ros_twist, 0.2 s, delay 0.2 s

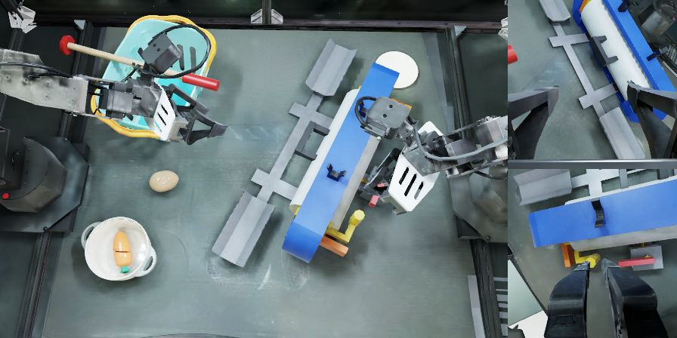R -46 -169 191, 6 45 -89, 82 -54 -21, 11. L 66 98 195, 16 -80 -58, -74 -48 46, 69. Camera -280 9 855, 36 2 -93, 2 -100 -1

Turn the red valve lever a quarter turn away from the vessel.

right_twist: {linear: {x: 0.027, y: -0.016, z: -0.075}, angular: {x: -0.02, y: 0.02, z: 0.00}}
right_gripper: {position: 0.000}
left_twist: {linear: {x: 0.013, y: -0.001, z: 0.006}, angular: {x: 0.07, y: 0.12, z: 0.18}}
left_gripper: {position: 0.069}
